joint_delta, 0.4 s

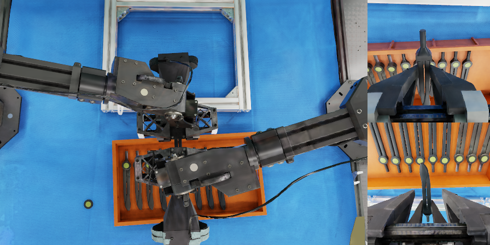R joints 17 28 -19 -6 83 -75, -117 0 132, 12 -1 -99, -4 100 -1, 38. L joints -4 24 -5 -4 69 -97, -49 -1 101, -7 -5 -100, 7 -100 4, 12. Camera -162 16 787, 19 -4 -98, 1 -100 4

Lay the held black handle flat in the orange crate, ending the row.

R500504513500482502501 L487483514501497483488
